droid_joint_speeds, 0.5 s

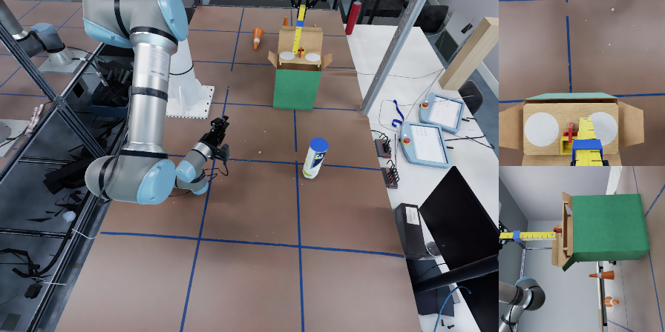R joints 8 -101 88 56 72 95, 265 -352 208, 39 92 0, 0 0 -100, 35. L joints -55 -169 -87 -44 -126 48, 560 21 483, -1 0 -100, -100 5 1, 23. Camera 421 -1128 995, -4 57 -82, 100 7 0

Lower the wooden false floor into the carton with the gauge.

[0.00, 0.00, 0.00, 0.00, 0.00, 0.00, 0.60, 0.04, 0.06, -0.01, -0.08, 0.02, -0.04, 1.00]
